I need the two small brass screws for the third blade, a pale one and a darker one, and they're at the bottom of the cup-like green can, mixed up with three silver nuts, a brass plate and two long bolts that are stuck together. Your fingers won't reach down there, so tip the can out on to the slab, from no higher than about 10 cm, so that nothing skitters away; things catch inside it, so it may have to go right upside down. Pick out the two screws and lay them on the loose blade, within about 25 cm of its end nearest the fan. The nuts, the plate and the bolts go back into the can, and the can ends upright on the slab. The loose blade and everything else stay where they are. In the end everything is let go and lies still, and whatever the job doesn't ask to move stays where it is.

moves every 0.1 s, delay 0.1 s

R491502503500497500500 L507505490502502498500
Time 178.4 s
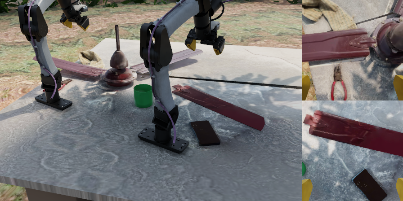C528 R557599545524589540585501448093 L405600640522589540586502449093

R482504507500494500500 L515511480505503497500
R469506512499489500500 L528519461510506494500
R462505513500487499500 L540518449516509489500
R459502513502487498500 L546518443520509485500
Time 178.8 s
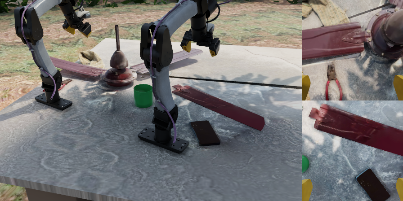C528 R550602548518590539590502456093 L411608631525589539582502443093

R459503512502487498500 L548517446522507482500
R460503513502488498500 L551519450521504480500
R461504514502488499500 L552519454519501478500
R462504515502488499500 L551518457518498476500
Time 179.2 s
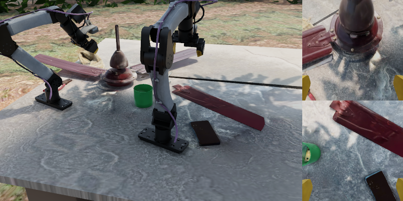C528 R535604552510591541596502473093 L427620606544578544567505426093

R462504515502489499500 L551516457517496473500
R462504515502489498500 L551515458515495471500
R462504515502489498500 L553515458513494470500
R463505515502489499500 L554519459511494470500
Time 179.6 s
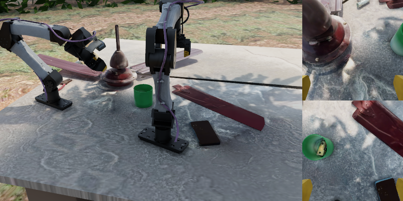C528 R521607557503591541599502490093 L442632587560563549557509418093

R464506516502489499500 L555521457510496470500
R470507515501491499500 L553522458508497469500
R475507515500492499500 L554520458506497468500
R487505511500496499500 L553522461504497468500
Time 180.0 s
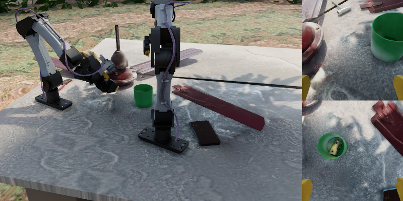C528 R509608561497591542600501504093 L457648572569547555555514418093

R495503507 L550523463504497469500
R499500504 L540514471503497472500
R500500503 L533502475501497475500
R500500502 L526483482497497478500
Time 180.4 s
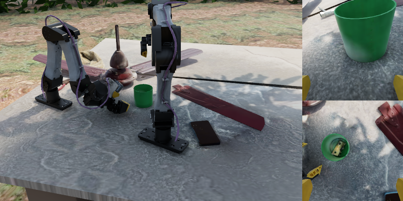C528 R507609562496591542600501507093 L469666563576530558556514419093

R500500503 L518476487496497482500
R500500502 L509479493498498489500
L504487496500498494500
L503491496500499496500
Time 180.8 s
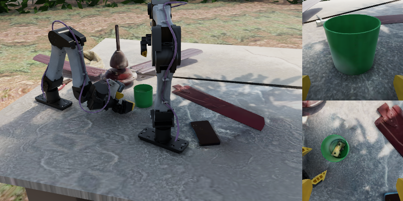C528 R507609563497590542600501507093 L474662560579521558559504419093

L503493496500499497500
L502495496
L501497497
hold
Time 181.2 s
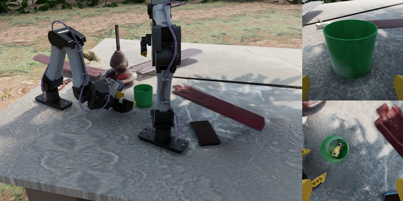C528 R507609563497590542600500507093 L475660559579519559559502420093

hold
hold
hold
L509503505501500500500
L517506510501499499500
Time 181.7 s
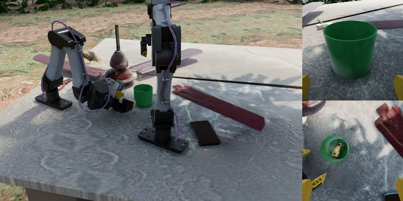C528 R507609563497591542600500507093 L475660559579518559560502420093

L527508515501499498500
L532510520501500498500
L533507518
L531504515500503498500
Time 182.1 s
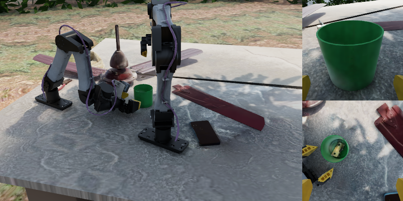C528 R507609563497591542600500507093 L481663564576516562563503422093

L528501511499504498500
L525502510499505499500
L523503511499505500500
L522505512499505501500
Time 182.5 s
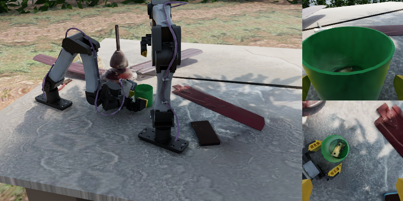C528 R507609563497591542600500507093 L488663569576514564564502423093

L520505512499505501500
L516505511499505501500
L511505507499505501500
L508505503499505500500
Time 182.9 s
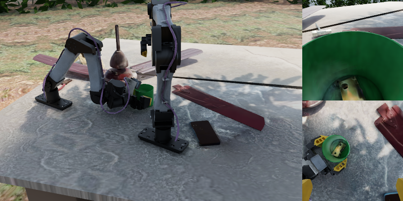C528 R507609563497591542600500507093 L493663573576514563564503423093

L506505501499504500500
L505504501499504500500
L505503501499503500500
L505503501499503500500
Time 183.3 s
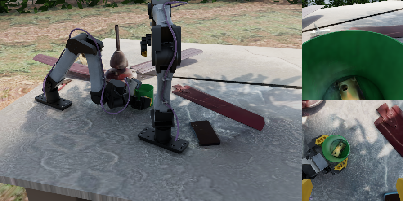C528 R507609563497591542600500507093 L493664573577514562563503422093

L504503501
L502502500
hold
hold
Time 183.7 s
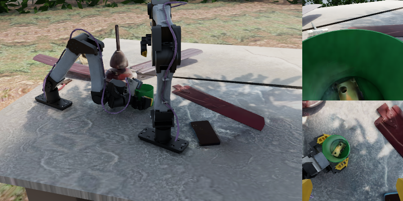C528 R507609563497591542600500507093 L494664574578515561561503421093

hold
L500500499500501500460
L500500499500501500460
L500500500500500500460
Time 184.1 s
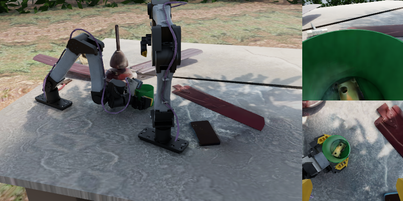C528 R507609563497591542600500507093 L494664574578515560561502421091

L499500500500500500460
L499500500500500500460
L499489500
L499478500
L503468500509494507490
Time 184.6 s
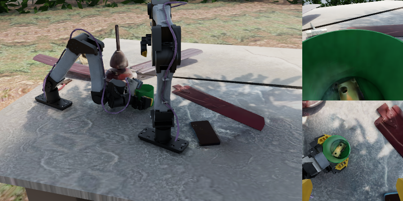C528 R507609563497591542600500507093 L494664574579515560560503420091

L506458500519488514490
L510454501529481522490
L510454501535476528490
L503462501539477538490
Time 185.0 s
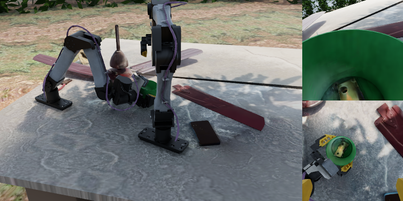C528 R507609563497591542600500507093 L499658573572516568564524427091

L496470503541479545490
L491482506543485553490
L488490506543490558490
L488497505543493561490
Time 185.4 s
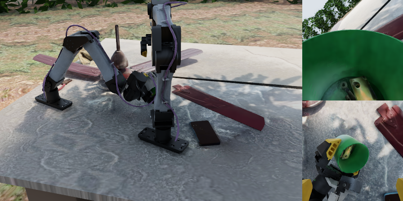C528 R507609563497591542600500507093 L504649573556514582555567450091

L490499503543495563490
L492496502541497562490
L492492502540498562490
L491487506537498556490
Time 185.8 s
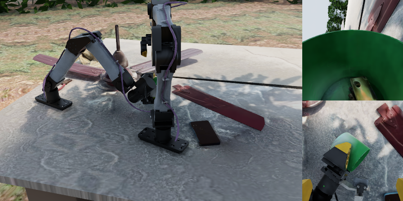C528 R507609563497591542600500507093 L506651573548516586506597478091

L490485509534497551490
L488485514530496543490
L489485515527496537490
L488484519524496533490
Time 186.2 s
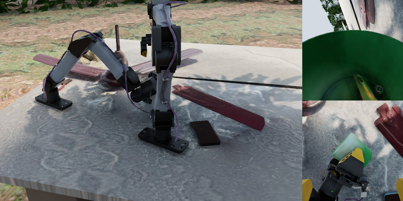C528 R507609563497591542600500507093 L506650573544518588458591503091

L490482521523495530490
L492480521522495529490
L493478519522495528490
L492480517522496530490
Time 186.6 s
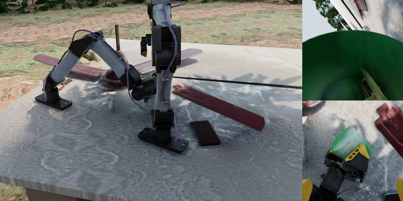C528 R507609563497591542600500507093 L506649577540518590438577512091

L491481517523496532490
L491482517523497534490
L491481518523497535490
L491480518524497536490
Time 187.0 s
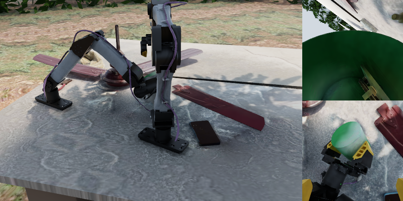C528 R507609563497591542600500507093 L506648581537519591420556521091

L492480517523497537490
L491480516523497538490
L490480516523498538490
L488482516522498536490
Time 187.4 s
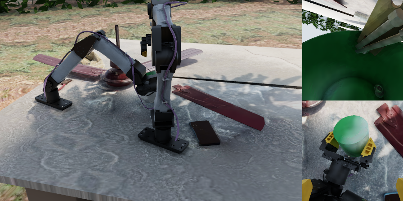C528 R507609563497591542600500507093 L507647584533519593408527527091

L488483515521498534490
L490483512518498525490
L491483508515498517490
L491484506511497503490
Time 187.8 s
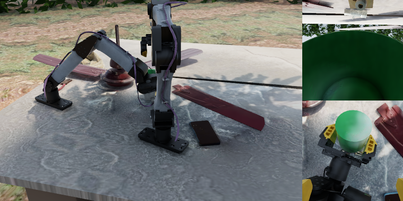C528 R507609563497591542600500507093 L506646587530519594405502530091

L491484506507495491490
L491484505501492471490
L491484506495489455490
L491483505491488442490
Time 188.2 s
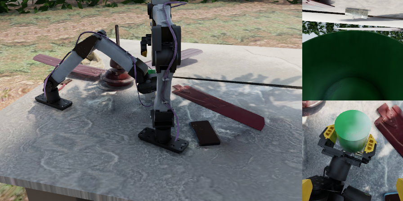C528 R507609563497591542600500507093 L506646587529519594405515527091

L492483505489487435490
L490483505488487432490
L488482505488487431490
L483480505488489435490
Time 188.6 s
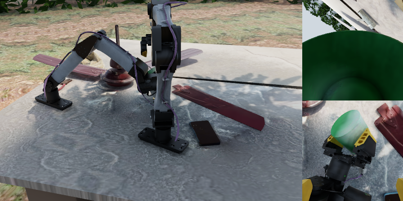C528 R507609563497591542600500507093 L506646587529518594428569509091

L479476504488490438490
L477468503488492440490
L480456501487493438490
L480453500485494437490
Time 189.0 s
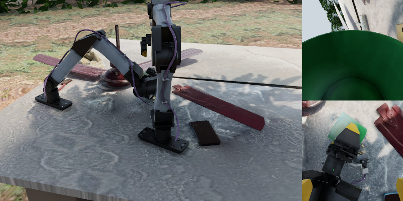C528 R507609563497591542600500507093 L501650588530518594470595492091

L481457499484494437490
L476468497481496438490
L471478495479499438490
L464488493475502438490
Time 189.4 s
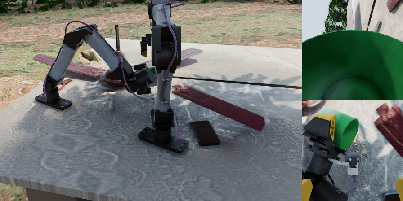C528 R507609563497591542600500507093 L494646590535517592521595475091

L463492492472505436490
R502508498500501500493 L464494491468506435490
R503516496500502500493 L464494492465506435490
R506523495501503500488 L468499491464507440490
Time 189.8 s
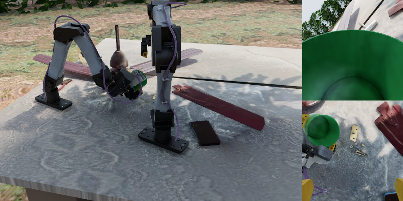C528 R507612562497592540600500507088 L479653589548518586558566453091

R508519496505504500492 L471505491464507444490
R509515497508505500488 L480510491471507455490
R511514499508505500492 L488515491477505465490
R512513501508505500490 L496515492485503476490
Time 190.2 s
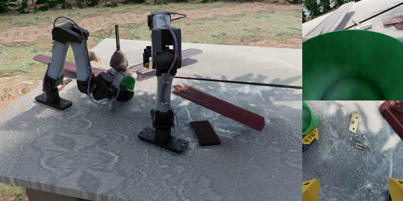C528 R507623559497593536600501506073 L469661588561518577573523436091

R512512503507505500493 L499509494490502483490
R508503505508504500500 L500503495494502490490
R506495506508503500500 L498501495497502495490
R505490507508502500500 L497501496498501498490
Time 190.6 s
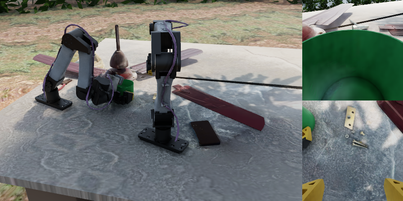C528 R509629557498593537600501503065 L469664587565515574575505434091

R504490505507502500500 L496501497
R504491503505502500500 L495500498
R504491502505502500500 L495500498
R504493502504502500500 L495500499
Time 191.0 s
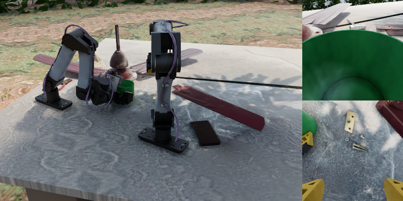C528 R510628558499592540600501502065 L469664587566515573574503432091

R503495502503502500500 L496500500
R501498502 L496500501
L496500501
L497500501
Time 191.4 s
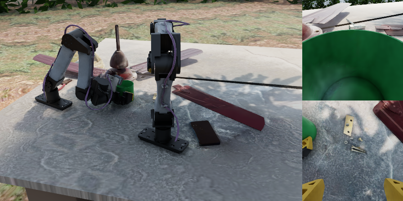C528 R510627559499590543600501501065 L469664586567515573573502432091

L498500502
L498500502
L498500502
L498500502
L498500502
L499500502
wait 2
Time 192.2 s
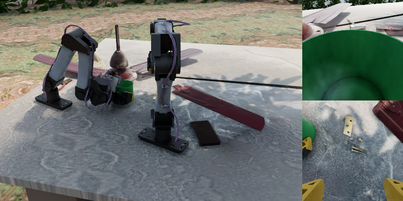C528 R510627559499590543600501500065 L468664586566515573574502433091

hold
hold
hold
hold
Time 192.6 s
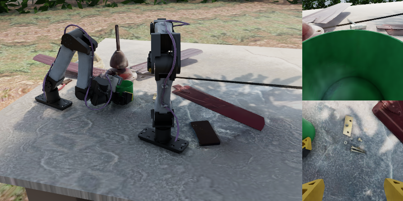C528 R511627559499590543600501500065 L468664586566515573574502433091

L500500500500500500514
hold
hold
hold
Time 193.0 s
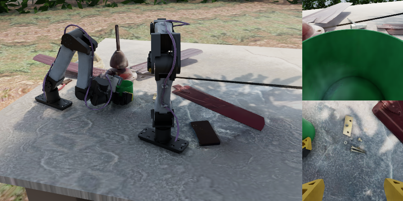C528 R511627559499590543600501500065 L468664586566515574574503433092

hold
hold
L493498494
L485497488
R501507505495492500493 L477493479499502499500
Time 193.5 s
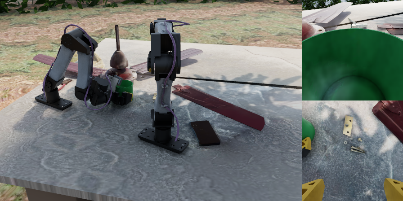C528 R511627559499590543600501500065 L467664586566515574574504433092

R502514510491485499493 L475490473498504499500
R504525519483472498482 L473480472497506500500
R502530524479462498486 L470474475496508502500
R500534525476454496479 L469457486495514506500
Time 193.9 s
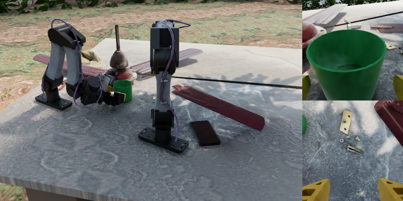C528 R513633564499595532599497513048 L459659577571516568569501428092

R499537521475450494486 L469446496495519512500
R499545518477451493484 L471442506497526517500
R501553517480453493491 L473448507501532522500
R502555509485463495495 L476457514508538527500
